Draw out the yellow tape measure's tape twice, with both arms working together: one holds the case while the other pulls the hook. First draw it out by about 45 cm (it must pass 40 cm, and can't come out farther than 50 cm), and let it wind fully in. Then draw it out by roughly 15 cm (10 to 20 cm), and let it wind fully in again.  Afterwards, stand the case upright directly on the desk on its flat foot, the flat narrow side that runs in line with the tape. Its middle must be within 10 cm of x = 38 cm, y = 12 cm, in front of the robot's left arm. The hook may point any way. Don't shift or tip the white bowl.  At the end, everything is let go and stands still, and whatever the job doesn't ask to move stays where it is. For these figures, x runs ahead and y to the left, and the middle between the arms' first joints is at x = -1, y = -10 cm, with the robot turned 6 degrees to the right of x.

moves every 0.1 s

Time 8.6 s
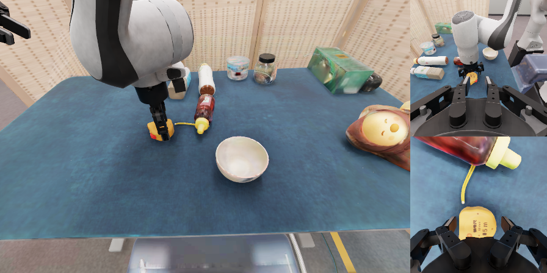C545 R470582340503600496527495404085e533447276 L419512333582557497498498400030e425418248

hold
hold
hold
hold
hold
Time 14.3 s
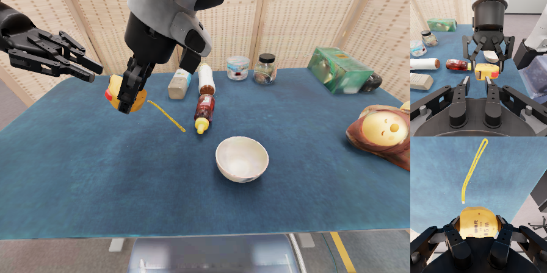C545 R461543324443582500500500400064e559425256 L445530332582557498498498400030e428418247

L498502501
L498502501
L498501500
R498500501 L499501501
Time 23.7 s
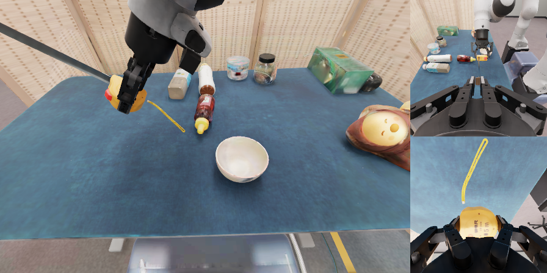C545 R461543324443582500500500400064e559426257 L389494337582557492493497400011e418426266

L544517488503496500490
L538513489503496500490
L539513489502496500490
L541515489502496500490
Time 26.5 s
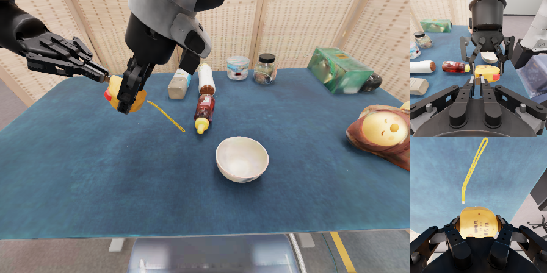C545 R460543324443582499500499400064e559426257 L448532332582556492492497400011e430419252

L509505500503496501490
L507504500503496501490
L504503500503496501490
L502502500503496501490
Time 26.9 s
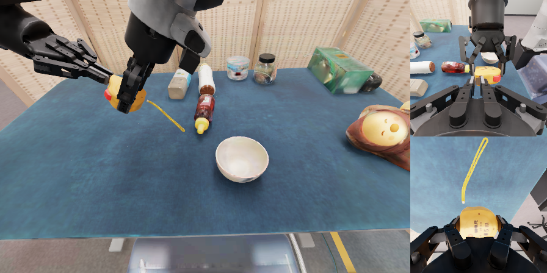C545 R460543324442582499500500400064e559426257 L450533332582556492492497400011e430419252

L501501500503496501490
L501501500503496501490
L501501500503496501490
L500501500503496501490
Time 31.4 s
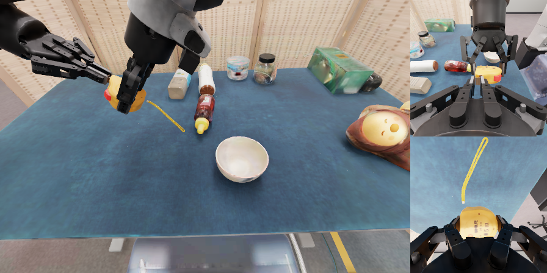C545 R460543324443582499500499400064e559426257 L450533332582557497496499400011e429418249

L504502500
hold
hold
hold
L500500500500500500540
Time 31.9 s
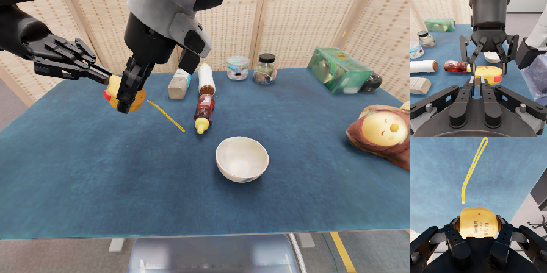C545 R460543324443582499500499400064e559426257 L450533332582557497496499400011e429418249

L498499500500500500540
R501500500497505500490 L495496500497498500540
R501501500493510500490 L494491499493496498532
R501501501488517500490 L496490498477485498524
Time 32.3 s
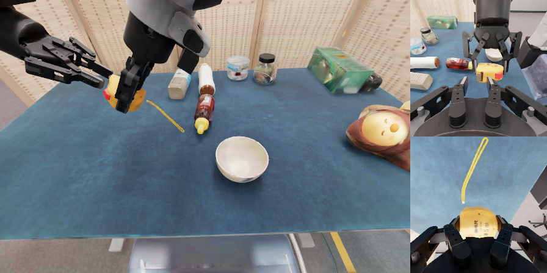C545 R460543324442582500496497400064e559426257 L448534333581559499501496400041e429418249

R501501501485521500490 L499490498462476499515
R501501502483524500490 L502490497449467499507
R500500503482525500490 L503490497441462499500
R498499503482525500490 L503490497437459499500
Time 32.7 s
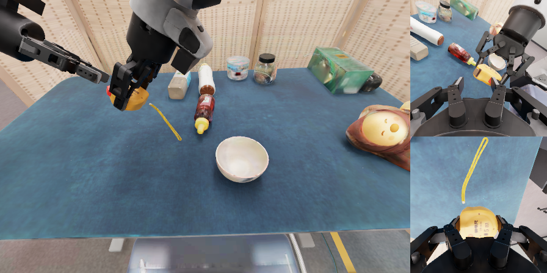C545 R461543325442582500476482405064e558426257 L447534333581559499534452419052e429418249

R497498504482525501490 L503490497435458499500
R494497503482525501490 L503490497440461499500
R492495503482526501490 L503490497445464499500
R486491502483524500490 L503490497459475499500
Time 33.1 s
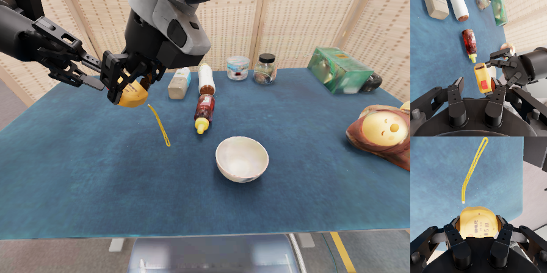C545 R459542327442581500455468417064e556425256 L447534333581559499557421476052e429418249

R481488501484522500490 L503490497471483498500
R484489500488516500490 L503490497483492498500
R484490499491511500490 L503490497490497498500
R487492500494508500490 L503490497494500498500
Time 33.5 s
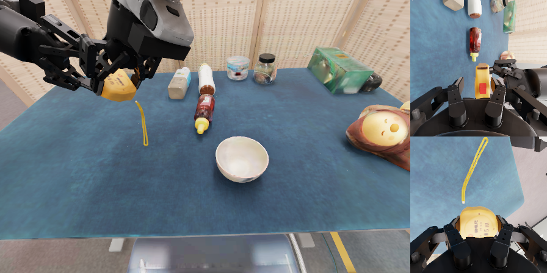C545 R454538327441581500445460427064e553425254 L447534333581559499559419496052e429418249

R488493500495506500490 L503490497496501498500
R490495500495505500490 L503490497496501498500
R492497500496504500490 L503490497497502498500
R493497501497503499490 L503491497497502498500
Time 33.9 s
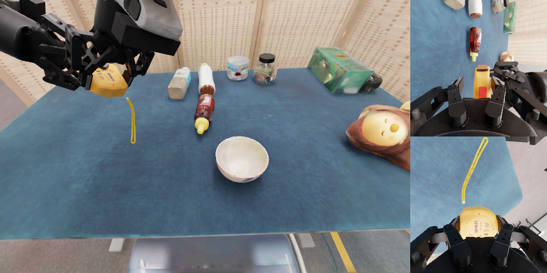C545 R450535327440580500443458430064e552425254 L447533333581558499558419498052e429418249

R494498501497503499490 L502492497498502498500
R494498500497502499490 L501494498
R494498500497502499490 L500497498
R496499500498502499490 L500499498
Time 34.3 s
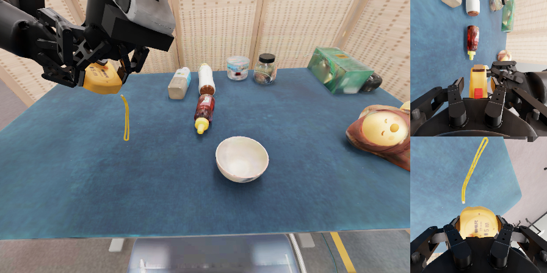C545 R448534327440580500443457430064e551425254 L448531333582557497557418499052e429418249

R498501500498502499490
R500503500498502498490
R501504500498502498490
R502504500498502499490
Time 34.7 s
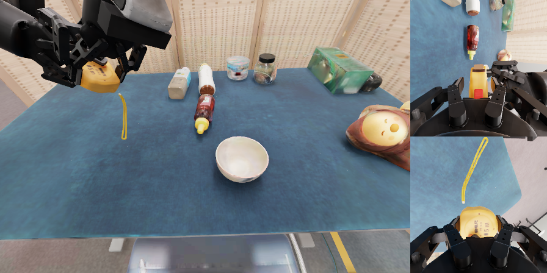C545 R447533327441580500442457430064e551425254 L448531332582557497557418499052e429418249

R502504500498502499490
R501503500
R501503500
hold
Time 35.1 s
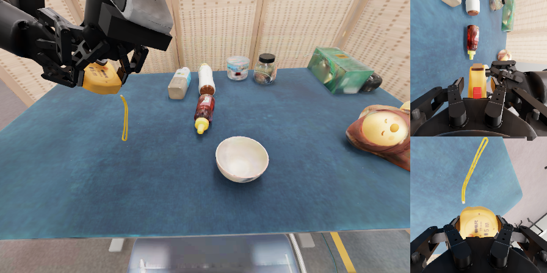C545 R448534327441581500441457432064e550425254 L448531332582557497557418499052e429418249

hold
hold
hold
L500500500500500500460
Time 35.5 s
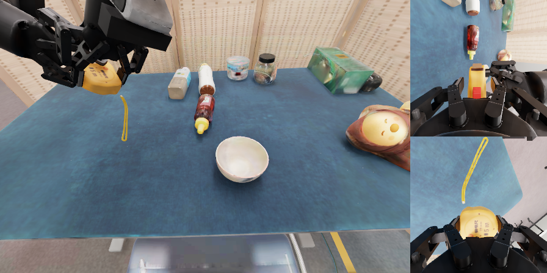C545 R448534327441581500441457432064e550425254 L448531332582557497557418499051e429418249

L500499500500500500460
L500499500500500500460
L500499500500500500460
L501499500500500500468
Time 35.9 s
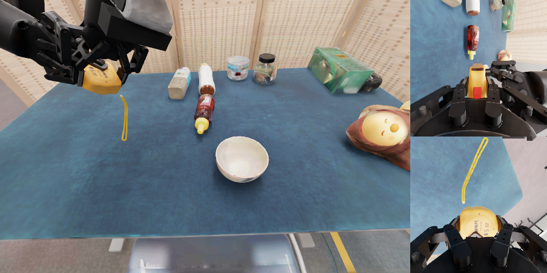C545 R448534327441581500441457432064e550425254 L448531332582557497557418499032e429418249

L501499500500500500469
L501499500500500500469
hold
R500499500500500500521 L500500500
R501499500500500500521 L500501500
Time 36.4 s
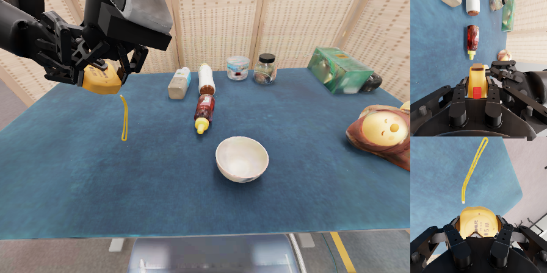C545 R448534327441581500441457432067e550425254 L448531332582557497557418499032e429418249

R504494500500500500521 L498503500
R508489499500500500515 L496506500
R517479499499500500506 L492511500
R525471498 L488517500499500501490
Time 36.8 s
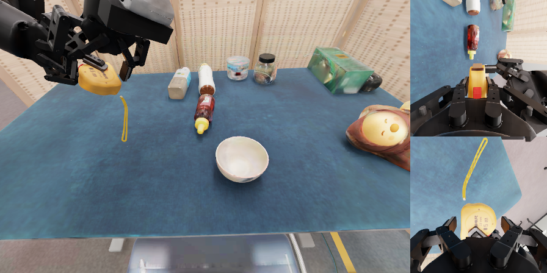C545 R449531328441581499441457432085e550423251 L447532332582557497557418499032e429418249

R530463498 L486524500495500505490
R533459497 L485529500491501509490
R531462495 L486535500487501514490
R528467494 L488539501483500518490
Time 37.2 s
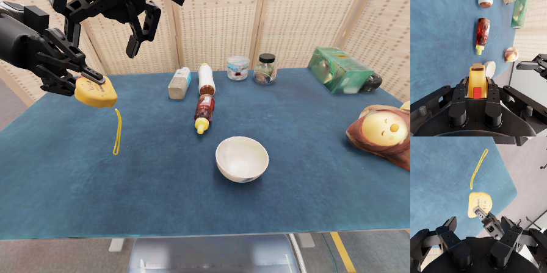C545 R457519329441581498441455433085e550419240 L444538329578562490563423507032e429419252

R523478493 L492541502481500520490
R519487494 L496542502480500521490
R514496494 L497544502480501521490
R511502495 L497544502480501521490
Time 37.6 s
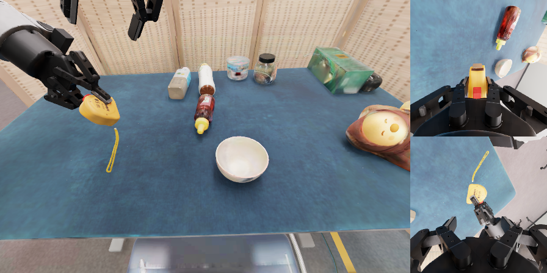C545 R461512328442581499440456433085e548418232 L444548326565573476576439520032e432421258

R508505496 L496545502480500521490
R507506496 L495545502480500522490
R506506497 L494546502480500522490
R506505497 L495546503480501522490
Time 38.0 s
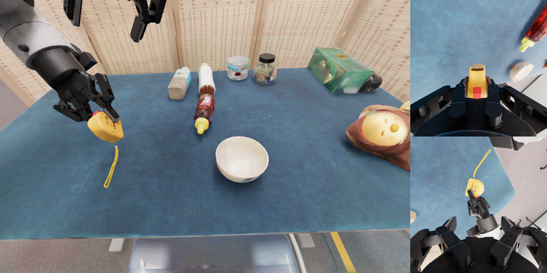C545 R462513327441581499441456433085e548417231 L443558323550577461586461531032e436424266

R504503498 L495544504481501520490
R501501498 L495542505483501519490
L495532507488501513490
R498499499 L495528507490501510490
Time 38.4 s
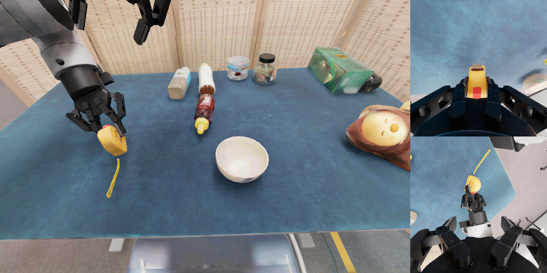C545 R463514327441581499441456432085e548417230 L443568322537578449591480535032e441430276

L495524507491501508490
L496520506493501507490
L497518505494501504490
L498516505496501503490
